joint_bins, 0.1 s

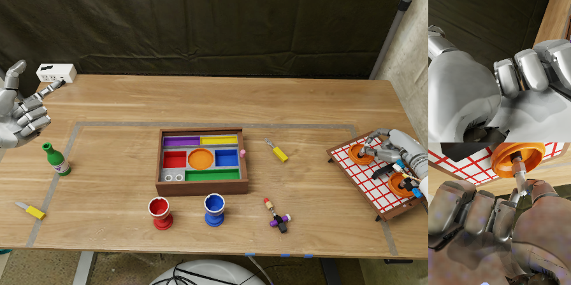R joints -67 -61 1 -76 0 14 6, 579 -476 122, 38 48 -79, -82 57 -4, 9, tips -57 -156 223, -56 -173 225, -31 -147 129, -10 -149 125, 9 -156 117. L joints 80 59 -41 -114 -131 45 28, 525 339 442, 53 -75 40, 45 -15 -88, 95, tips -64 111 217, -67 226 217, -20 150 122, 1 151 118, 20 157 110. Camera 26 -13 889, 59 0 -80, -1 -100 0

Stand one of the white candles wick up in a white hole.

126 127 130 126 129 126 129 0 128 128 128 128 128 128 128 128 128 128 128 128 128 128 128 128 128 128 128 128 128 128 255 128 128 128 128 128 128 128 128 128 128 128 128 128 128 128
